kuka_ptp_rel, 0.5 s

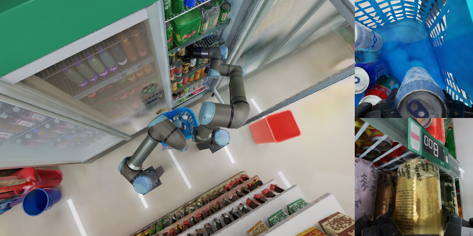R joints 51 -82 110 -132 -21 -76, 646 -338 1288, 65 68 -34, -73 68 -1, 66. L joints 17 -33 120 -175 -89 -132, 267 -82 686, 0 6 -100, -87 50 3, 66. Camera 49 18 2397, 18 -10 -98, -50 -87 0

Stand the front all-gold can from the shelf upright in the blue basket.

R: PTP_REL {A1 -0.33, A2 -1.63, A3 -1.01, A4 3.32, A5 0.08, A6 -0.66}
R: GRIP(26.0)
L: PTP_REL {A1 0.07, A2 4.44, A3 -1.82, A4 -2.63, A5 0.00, A6 0.07}
L: GRIP(25.6)
